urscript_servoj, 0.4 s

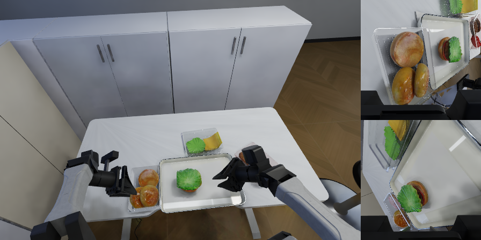R joints 18 65 51 -39 -21 71, 238 -110 128, 42 52 -75, -55 -50 -66, 35. L joints 13 89 68 -71 43 19, 235 238 101, 14 -67 -73, -14 -74 66, 43. Camera -63 48 824, 68 -4 -73, -9 -100 -3
servoj([0.3075, 1.1413, 0.8966, -0.6799, -0.3708, 1.2317]) # right
rq_move(136) # right
servoj([0.2346, 1.5496, 1.1917, -1.2468, 0.7562, 0.3387]) # left
rq_move(109) # left

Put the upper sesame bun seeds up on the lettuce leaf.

servoj([0.2879, 1.1224, 0.8976, -0.6833, -0.3953, 1.2126]) # right
rq_move(135) # right
